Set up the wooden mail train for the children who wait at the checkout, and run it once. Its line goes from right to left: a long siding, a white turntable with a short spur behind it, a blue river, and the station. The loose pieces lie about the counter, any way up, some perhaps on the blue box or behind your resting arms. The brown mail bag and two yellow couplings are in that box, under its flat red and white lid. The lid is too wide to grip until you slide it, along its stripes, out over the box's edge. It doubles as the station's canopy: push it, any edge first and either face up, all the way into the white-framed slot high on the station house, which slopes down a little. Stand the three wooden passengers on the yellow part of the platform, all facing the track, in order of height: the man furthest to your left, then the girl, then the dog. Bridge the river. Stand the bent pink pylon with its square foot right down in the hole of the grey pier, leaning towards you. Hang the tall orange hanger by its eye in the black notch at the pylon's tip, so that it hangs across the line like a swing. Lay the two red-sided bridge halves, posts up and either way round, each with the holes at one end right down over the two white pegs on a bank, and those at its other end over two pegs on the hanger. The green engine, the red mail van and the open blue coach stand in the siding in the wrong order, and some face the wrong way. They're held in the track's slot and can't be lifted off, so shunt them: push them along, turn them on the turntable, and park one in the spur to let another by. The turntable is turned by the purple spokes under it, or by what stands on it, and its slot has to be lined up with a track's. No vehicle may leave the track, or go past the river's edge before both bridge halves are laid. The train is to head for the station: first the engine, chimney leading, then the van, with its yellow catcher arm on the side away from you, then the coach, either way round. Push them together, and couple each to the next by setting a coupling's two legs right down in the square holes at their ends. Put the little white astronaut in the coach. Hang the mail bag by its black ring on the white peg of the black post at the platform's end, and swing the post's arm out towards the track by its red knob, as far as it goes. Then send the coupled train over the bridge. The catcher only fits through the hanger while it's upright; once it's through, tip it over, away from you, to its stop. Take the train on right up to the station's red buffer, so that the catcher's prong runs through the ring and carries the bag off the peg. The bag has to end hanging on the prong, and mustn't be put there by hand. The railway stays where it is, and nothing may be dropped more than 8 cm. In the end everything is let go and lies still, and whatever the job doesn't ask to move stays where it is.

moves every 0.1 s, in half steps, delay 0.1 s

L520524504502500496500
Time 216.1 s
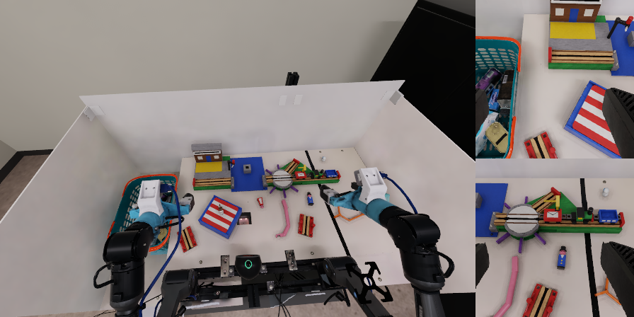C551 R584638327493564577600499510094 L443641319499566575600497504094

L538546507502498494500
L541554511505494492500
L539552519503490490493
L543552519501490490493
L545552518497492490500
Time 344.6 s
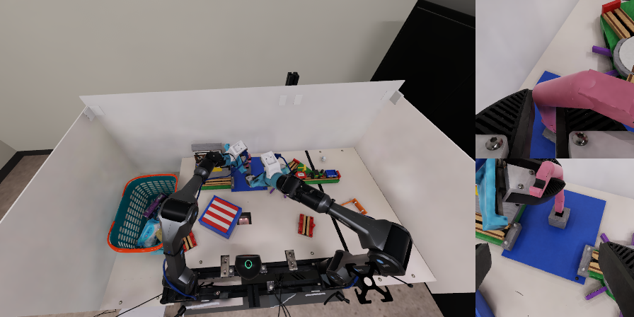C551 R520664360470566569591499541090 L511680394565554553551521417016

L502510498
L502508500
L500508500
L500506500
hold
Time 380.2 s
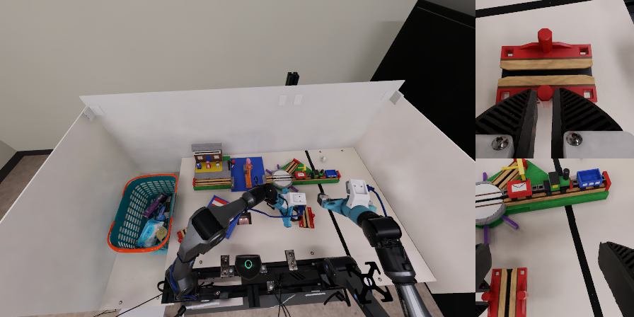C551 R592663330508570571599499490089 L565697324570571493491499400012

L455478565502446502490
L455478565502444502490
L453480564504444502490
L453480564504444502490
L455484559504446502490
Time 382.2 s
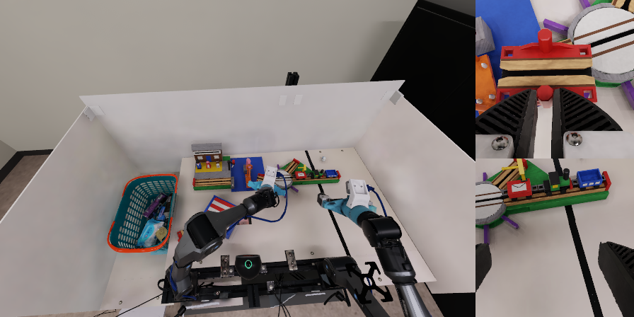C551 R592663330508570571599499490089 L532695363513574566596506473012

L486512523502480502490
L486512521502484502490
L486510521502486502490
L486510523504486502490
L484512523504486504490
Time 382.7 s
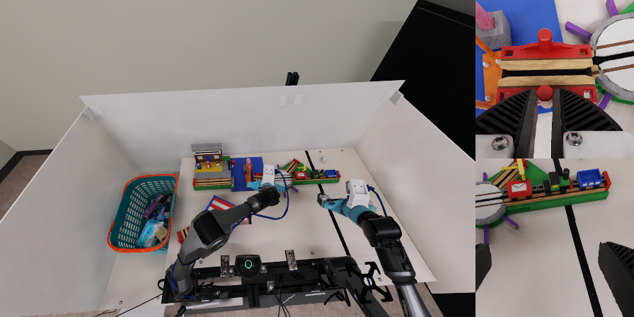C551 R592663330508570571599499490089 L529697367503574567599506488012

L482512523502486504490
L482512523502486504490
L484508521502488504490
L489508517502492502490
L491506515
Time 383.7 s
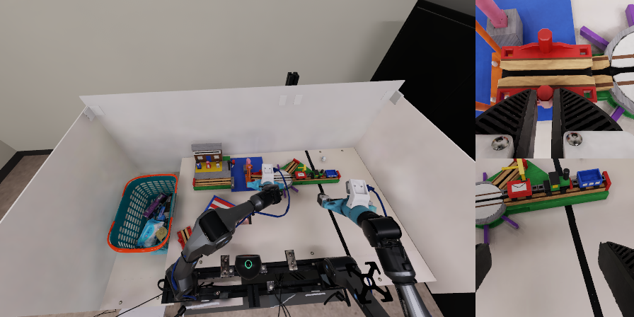C551 R592663330508570571599499490089 L527699369497574568600507497012

L498502506
hold
hold
hold
hold
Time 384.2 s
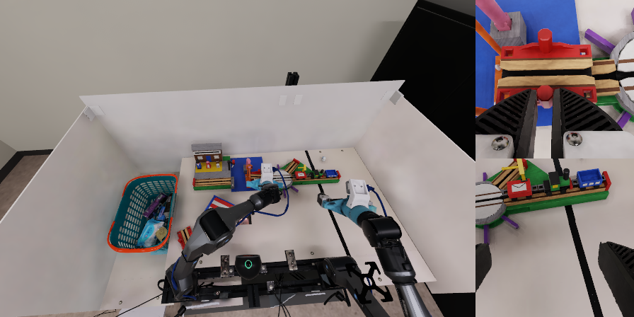C551 R592663330508570571599499490089 L526699370496573568600508498012

L494502500
L486506499502502500490
L482510497
L484512495
L492510497
L496510498
L500506498
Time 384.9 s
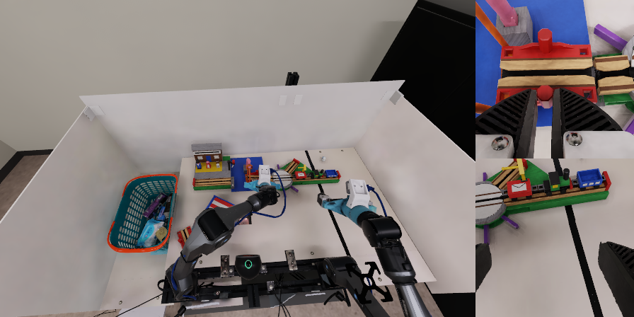C551 R592663330508570571599499490089 L523702370495573569600509498012

L500502496
L500502496
L500502496
L504502496
L508500497
L510500497
L512500497
L512500497
L510502495
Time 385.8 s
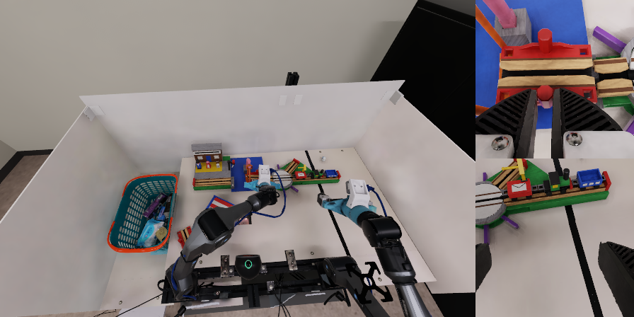C551 R592663330508570571599499490089 L524702371496572569600508498012

L509506493500502498490
L507510492500502496490
L507516492499500492490
L507518492499500490490
L504516494499498488490
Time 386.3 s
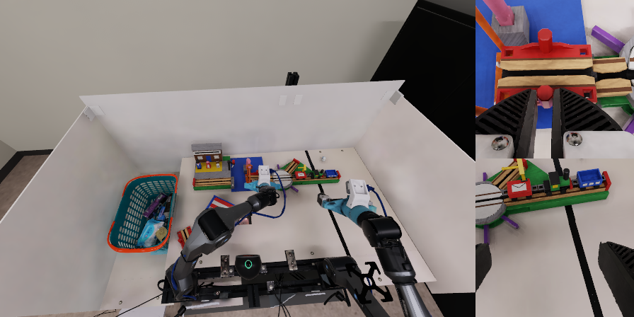C551 R592663330508570571599499490089 L524703371497572569600505499012

L500518496499496488490
L502514496499498492490
L504510496
L502508498
L502508498
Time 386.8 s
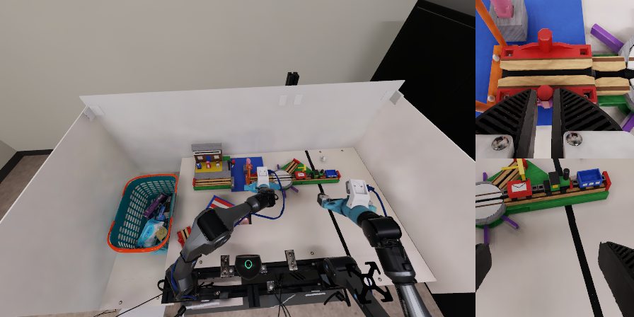C551 R592663330508570571599499490089 L524704370499572569600500501012

L502508498
L502508498
L502508498
L502508498
L504506498
L502506498
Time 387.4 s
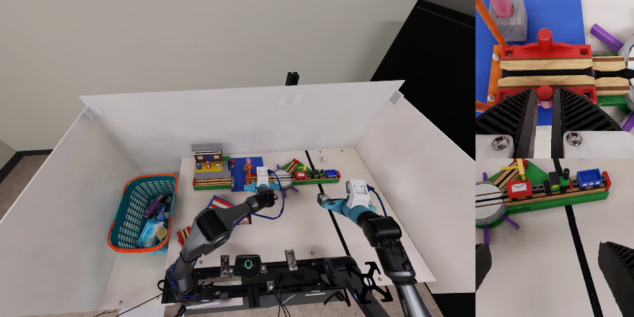C551 R592663330508570571599499490089 L524704370500572569600499501012

L502506498
L502506498
L502506498
L502506498
L502504498
L502504498
L502504498
L502504500
L500504500
L500504500
L502504500
L502504498
L502504498
hold
L502506500
L500508500
L500508500
L502508500
L502508498
L502508498
L502508500
L500508500
L500508500
L502508500
L502508500
L502508500
L502508500
L502508500
L502508500
L502508500500500500514
L502508500500500500514
L502506500500500500510
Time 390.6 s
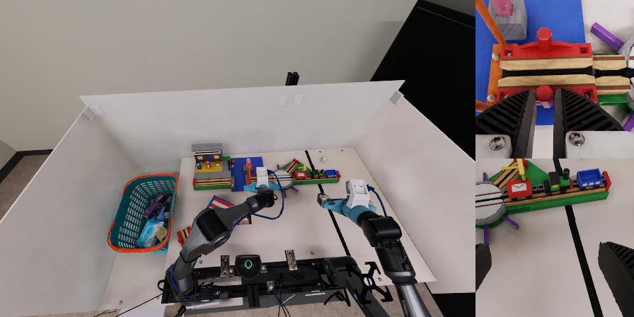C551 R592663330508570571599499490089 L525706370501572569600499500018

L494492500
L492488501
L492490501
L494490500
L495478490
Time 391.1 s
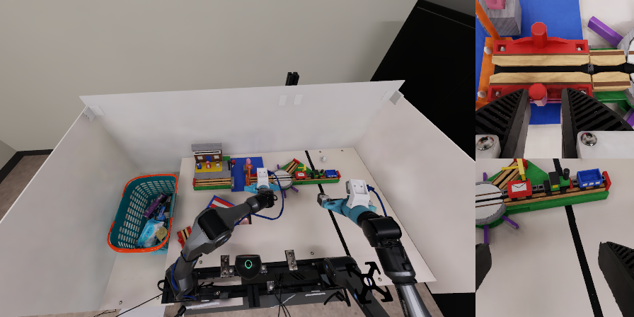C551 R592663330508570571599499490089 L525707370501573569600498500024

L496466478
L497450460
L498440446
L499456456
L498478474
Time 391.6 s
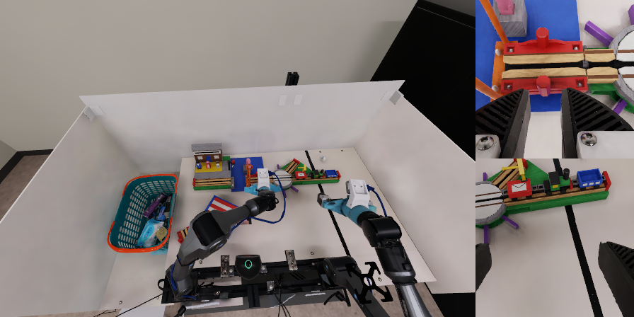C551 R592663330508570571599499490089 L525698364501571570600498500024

L497494488
L495500492
L496498494
L496498494
L498498494
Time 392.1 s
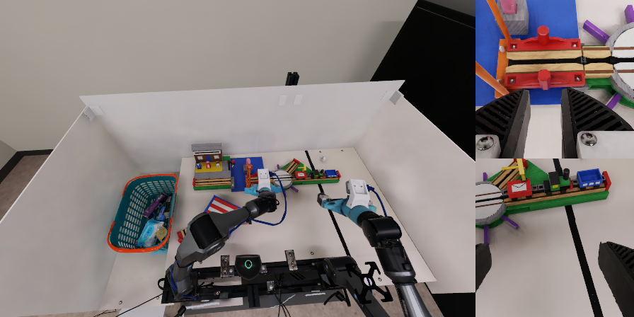C551 R592663330508570571599499490089 L525698363501572570600498501024

L500496496
hold
hold
hold
hold
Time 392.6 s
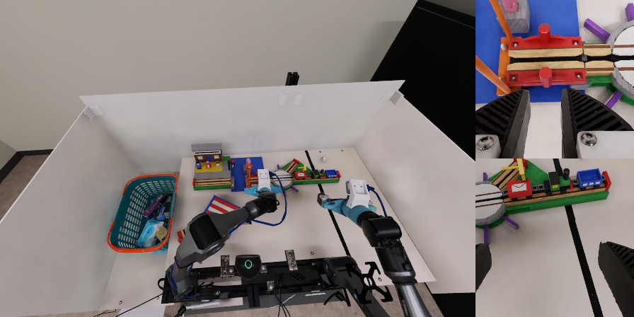C551 R592663330508570571599499490089 L525698362500572569600499501024

L475498482496492496509
L453494464491484493509
L436494451487478491505
L430494448485474489510
L426494448485472487510
L424496448485472487506
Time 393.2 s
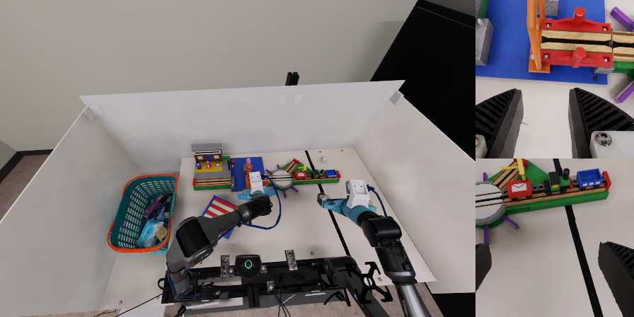C551 R592663330508570571599499490089 L514695353497577563599494513040

L424496448485472489510
L424496450485472489509
L424496450485472489505
L424496450485472489510
L424498448485472489509
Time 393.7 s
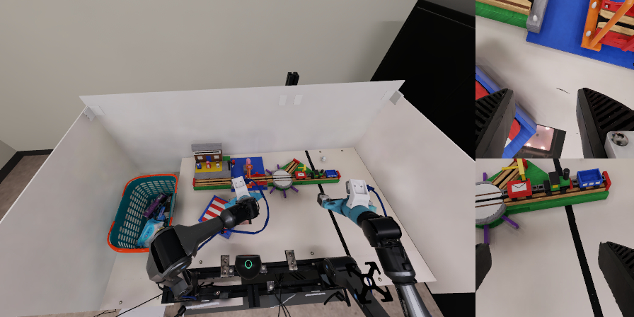C551 R592663330508570571599499490089 L499693341493584554595489530053

L424498448485472489505
L424498448485470489510
L426498448485470489509
L426500446485470491505
L426502446485468491506
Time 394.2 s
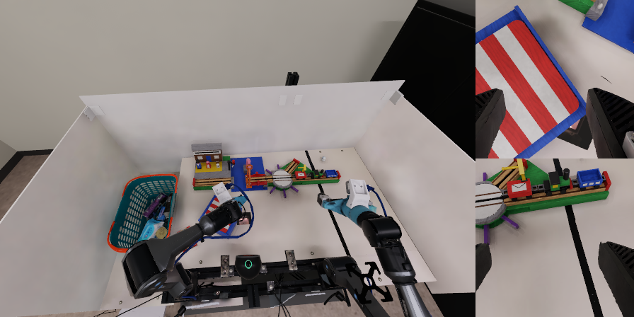C551 R592663330508570571599499490089 L484691330490589544586485548066

L424506448485466491506
L435508457489468491500
L435512457489464491500
L431516454489460491500
L449514466491468493500
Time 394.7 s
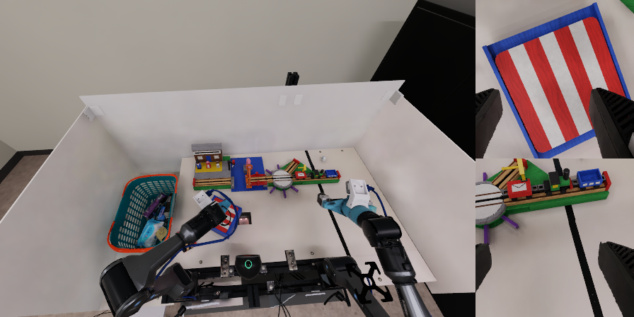C551 R592663330508570571599499490089 L470692320488593534572485567071

L449518466490466495500
L445522466492460495500
L456518472494468496500
L456520472492468497500
L460520477492470495500
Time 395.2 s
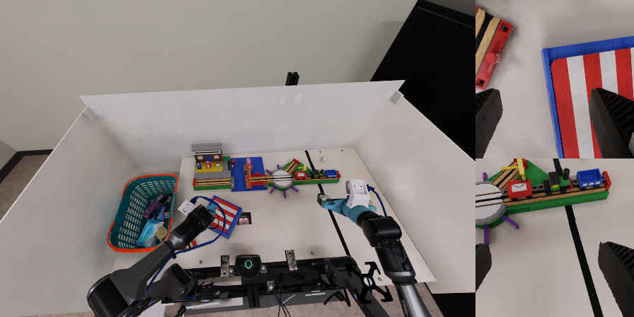C551 R592663330508570571599499490089 L460694314484595527556486582071

L460520477494468496500
L471514482496476498500
L477512484496480498500
L477512486496482498500
L477512486496482498500
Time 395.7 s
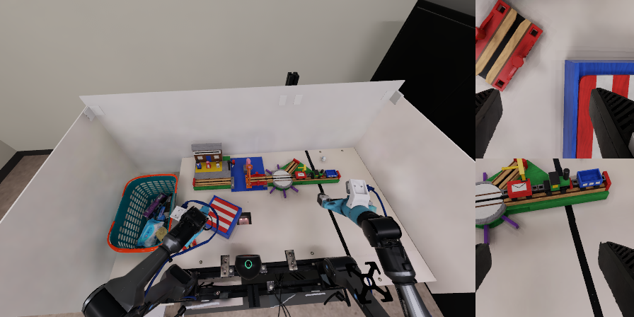C551 R592663330508570571599499490089 L454697311483596522544487589071

L479512488496484500500
L483510489496484500500
L483510489496484500500
L483510489496484498500
L485510489496486498500
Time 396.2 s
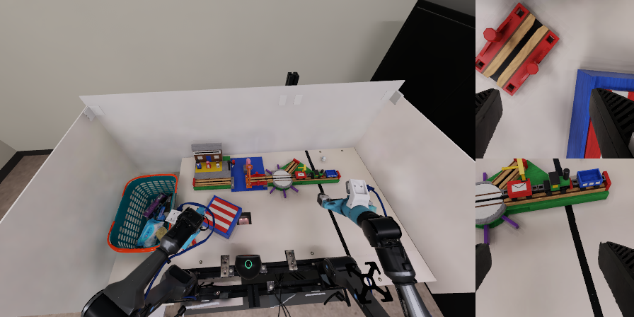C551 R592663330508570571600499490089 L451698308482597519535489593071

L489508493498490500500
L494506496
L496504498
L496502500
L496502500
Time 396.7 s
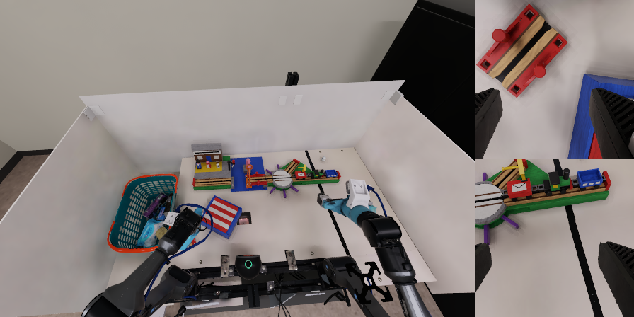C551 R592663330508570571600499490089 L450699308482597517532489594071

L496504500
L496502500
L496502500
L496502500
hold
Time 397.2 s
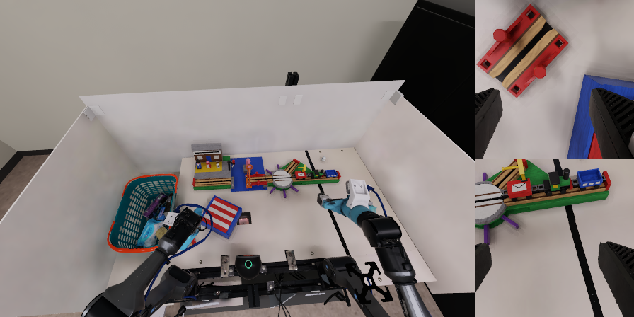C551 R592663330508570571600499490089 L449699308482597517531489595071

hold
hold
L496510500494500504484
L492520497489498507484
L490526499487496509472
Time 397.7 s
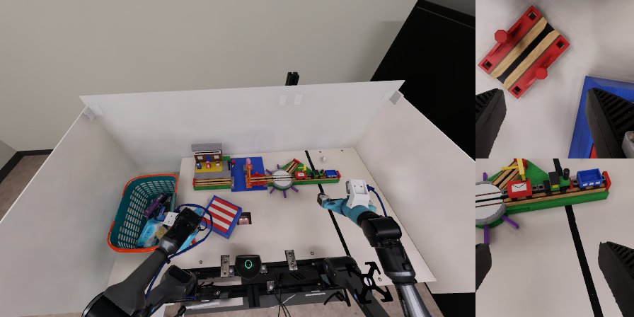C551 R592663330508570571600499490089 L449700307480597514530492595057

L490530499487496509479
L488538503491496507482
L487546507496498504491
L491544509
L495536512
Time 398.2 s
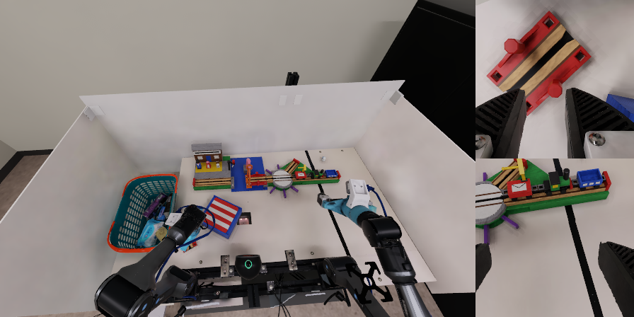C551 R592663330508570571600499490089 L446709306474597505528502596030

L499522512
L501510510
L503502508
L503500508
L501500508504500500470
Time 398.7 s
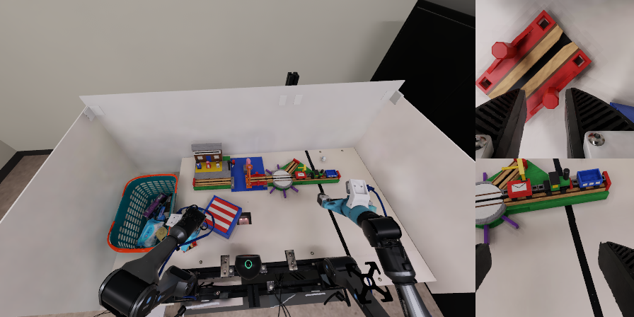C551 R592663330508570571600499490089 L445711307475597506528502596030

L502500506504500500470
L502500506502500500485
L502500504502500498490
L502500502500502500490
L504500502500502500490
L502482502
L502464504
L502448502
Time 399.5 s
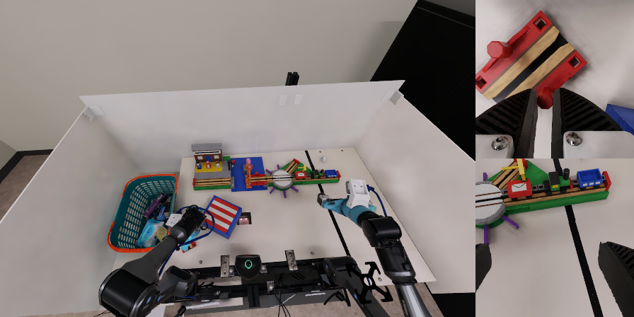C551 R592663330508570571600499490089 L445710308474596507527501596012

L502440500
L502456496
L502474494
L504486494
L504488496
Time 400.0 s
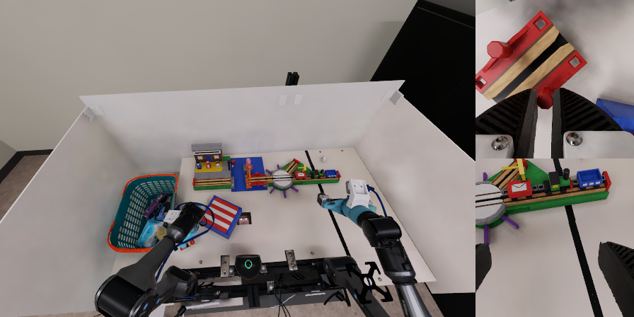C551 R592663330508570571600499490089 L445704308473596506527501596012

L504488498
L504488498
L504492498
L502494498
hold
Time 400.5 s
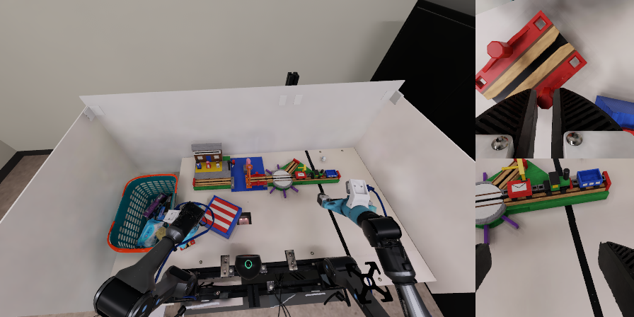C551 R592663330508570571600499490089 L445703308474596507527501596012

hold
hold
hold
L500494524510512503490
L498486548518526505490
L499480568525536510490
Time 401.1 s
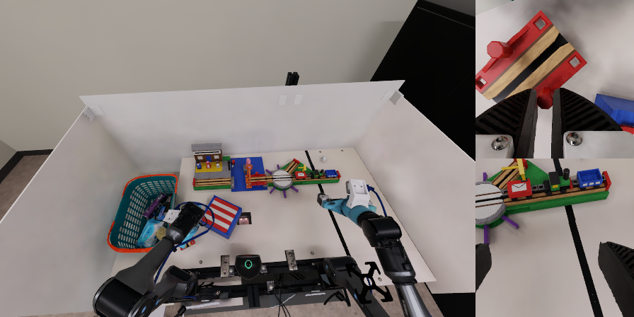C551 R592663330508570571600499490089 L445702308474596508530500595012

L498476580529540510490
L497474584531542510490
L497474584531542510490
L498474582531542512490
L498476580529542512490
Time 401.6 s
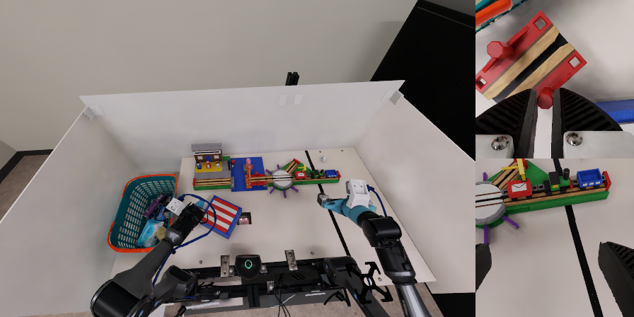C551 R592663330508570571600499490089 L445697324474590535557486581012

L496478578527542512490
L496480576527542512490
L502482572525544514490
L506482571525544514490
L517486570521546512490
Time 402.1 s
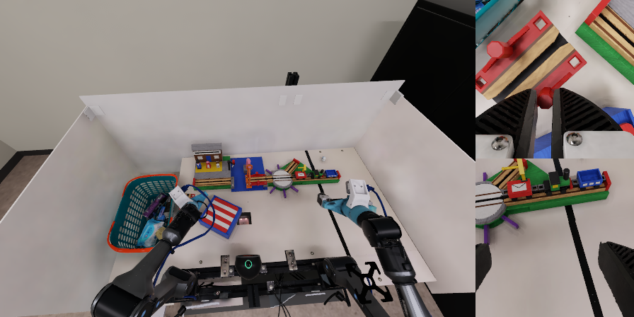C551 R592663330508570571600499490089 L445692338480580556578478559012

L523490568517548511490
L535496563509550511490
L546500558505550510490
L556500555499550508490
L562498551497550508490
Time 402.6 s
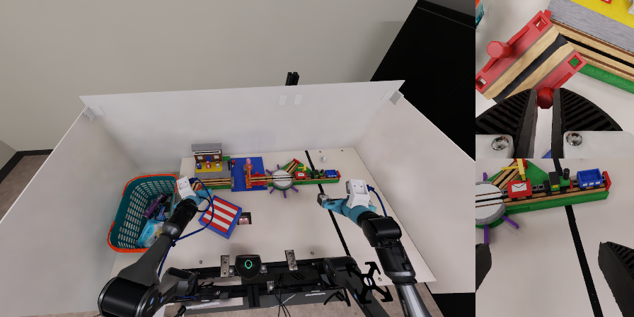C551 R592663330508570571600499490089 L450692348493577564593482532012

L569500546495548508490
L571504542491546507490
L571506540489544507490
L573508536487546507490
L574510532487544509490
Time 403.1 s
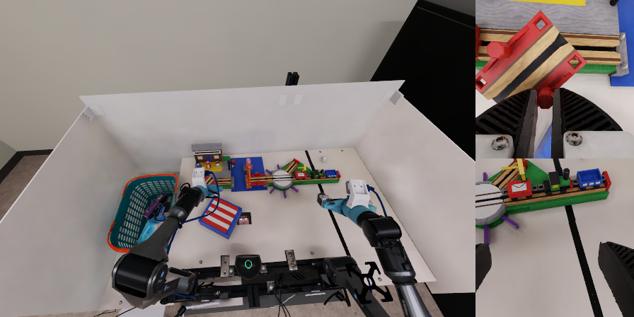C551 R592663330508570571600499490089 L465693357510582556599490497012

L574512530485544509490
L574512530485544509490
L572512530485544509490
L572512528485544509490
L572512528485544509490
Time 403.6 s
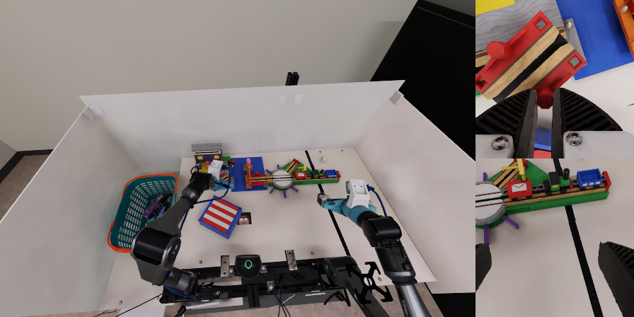C551 R592663330508570571600499490089 L480696362520589540594494467012

L566512525487540507490
L558512523488534505490
L549510518490528505490
L531506512494518504490
L525506510496514502490
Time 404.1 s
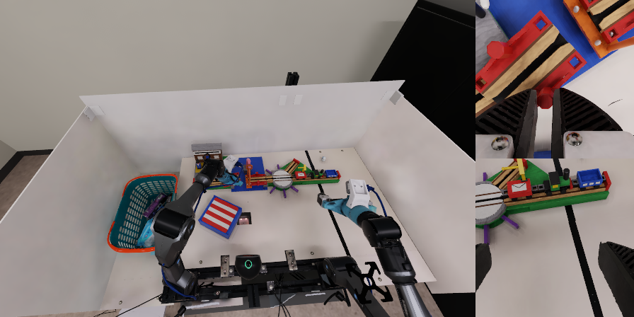C551 R592663330508570571600499490089 L490698366523593527585495447012

L523504512496512502490
L525504512496512502490
L523504510496512500490
L521506510496510500490
L521506510498510500490
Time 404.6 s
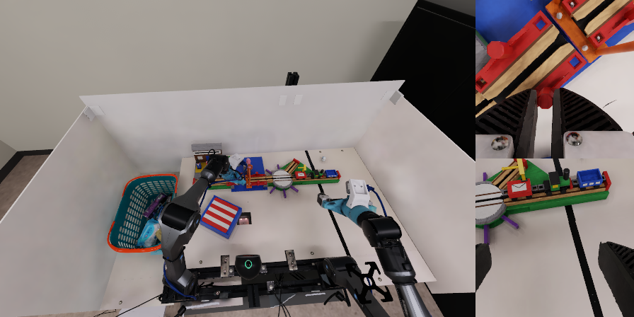C551 R592663330508570571600499490089 L495698367524595521579494439012

L521504510498510500490
L517504507498508500490
L511502507
L508502505
L506502504
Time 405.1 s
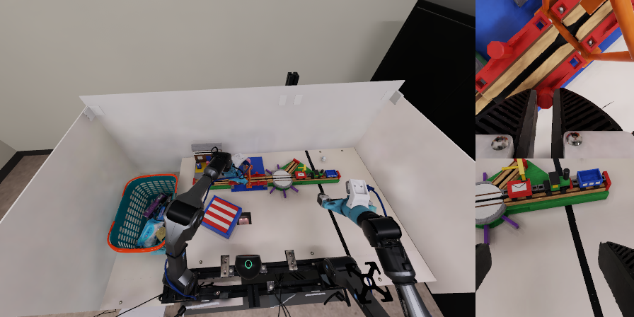C551 R592663330508570571600499490089 L497699368524595518576494435012

L506502504
L506502504
L506500504
L504500504
L504498504
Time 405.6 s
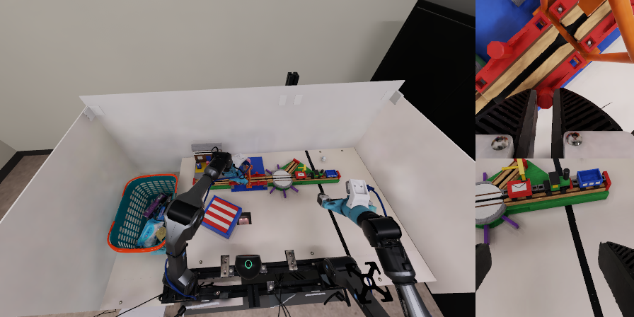C551 R592663330508570571600499490089 L497699368524595518576493435012

L502498504
L502498504
L500498504
hold
hold
hold
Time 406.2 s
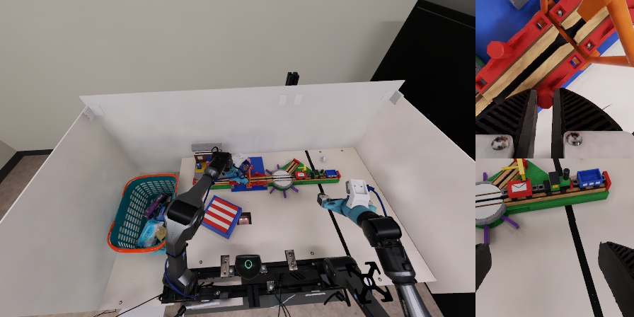C551 R592663330508570571600499490089 L498699369524595518576493435012

L506502500
L514502501
L518506499502500498490
L518508499
L510512499
L502518494
L498518494
